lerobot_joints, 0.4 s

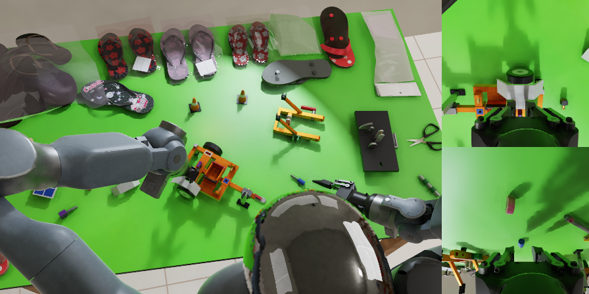R joints -150 -15 53 108 -121 -32 -6, 363 -237 27, 62 60 -50, -69 73 1, 28. L joints -59 -57 113 -114 50 -29 23, 427 103 105, 20 -17 -97, 64 77 0, 16. Camera -38 104 1206, 43 -8 -90, -18 -98 0
{"right_j1.pos": -150.1, "right_j2.pos": -14.8, "right_j3.pos": 52.8, "right_j4.pos": 107.7, "right_j5.pos": -120.7, "right_j6.pos": -32.2, "right_j7.pos": -6.3, "right_grip.pos": 27, "left_j1.pos": -58.9, "left_j2.pos": -57.3, "left_j3.pos": 112.5, "left_j4.pos": -113.6, "left_j5.pos": 49.9, "left_j6.pos": -28.5, "left_j7.pos": 22.7, "left_grip.pos": 15}

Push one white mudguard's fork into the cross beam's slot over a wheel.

{"right_j1.pos": -150.1, "right_j2.pos": -14.7, "right_j3.pos": 52.9, "right_j4.pos": 107.6, "right_j5.pos": -120.7, "right_j6.pos": -32.2, "right_j7.pos": -6.2, "right_grip.pos": 27, "left_j1.pos": -58.4, "left_j2.pos": -58.9, "left_j3.pos": 114.4, "left_j4.pos": -113.0, "left_j5.pos": 50.4, "left_j6.pos": -26.5, "left_j7.pos": 21.5, "left_grip.pos": 0}
